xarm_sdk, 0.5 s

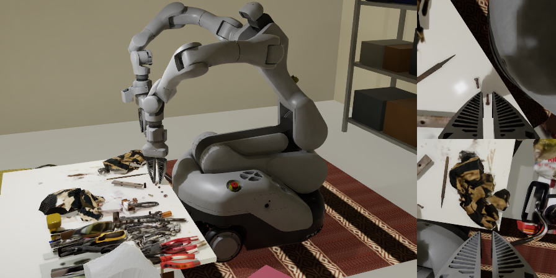R 429 -244 143, 0 0 -100, 25 -97 0, 21. L 420 42 18, 0 0 -100, -88 47 0, 19. Base. Camera 670 1800 844, -24 -91 -34, -97 26 0
right.set_servo_cartesian([429.5, -244.4, 143.2, 179.9, 0.0, 14.6])
right.set_gripper_position(151)
left.set_servo_cartesian([420.3, 41.7, 17.7, -179.9, 0.1, -118.1])
left.set_gripper_position(138)
base.move(0.0, 0.0, 0.0)

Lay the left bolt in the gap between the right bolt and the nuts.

right.set_servo_cartesian([429.6, -244.3, 143.1, 179.8, 0.0, 14.6])
right.set_gripper_position(160)
left.set_servo_cartesian([419.0, 40.7, 28.9, -180.1, -0.1, -118.4])
left.set_gripper_position(149)
